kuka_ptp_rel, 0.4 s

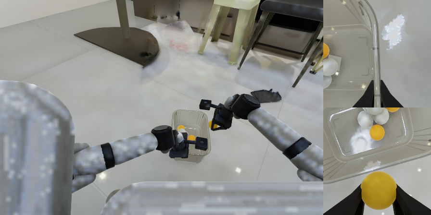R joints -8 38 -24 -116 -36 53 -76, 498 -177 174, 9 24 -97, 92 -39 -1, 33. L joints -20 30 -64 -107 -27 43 -49, 391 -38 118, 4 -35 -94, -98 15 -10, 7. Torso joints 18. Base. Camera 63 58 744, 69 0 -72, 0 -100 0

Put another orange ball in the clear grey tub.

R: PTP_REL {A1 -5.83, A2 -9.27, A3 -9.47, A4 8.66, A5 -6.11, A6 3.45, A7 -0.58}
R: GRIP(28.8)
L: GRIP(2.4)
